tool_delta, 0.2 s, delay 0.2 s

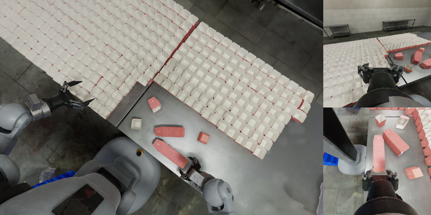R 117 950 -156, -29 93 21, 60 0 80, 75. L -345 785 205, 65 57 51, 60 3 -80, 102. Camera 975, 0 99 15, 100 0 0

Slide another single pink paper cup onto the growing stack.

R521502463502503497501
